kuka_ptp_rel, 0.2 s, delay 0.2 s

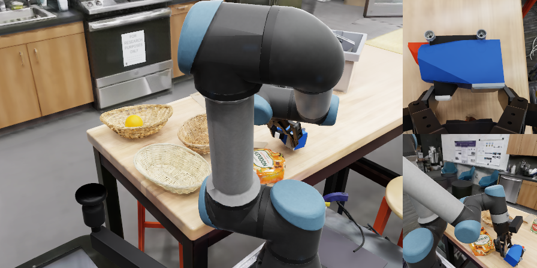R joints -244 -104 142 -147 -102 31, 236 -304 53, -6 -37 -93, -99 12 1, 69. Camera -331 629 701, 60 -61 -51, -71 -70 0

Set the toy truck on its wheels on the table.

PTP_REL {A1 -2.11, A2 3.51, A3 -6.02, A4 9.79, A5 3.17, A6 -3.52}
GRIP(29.3)
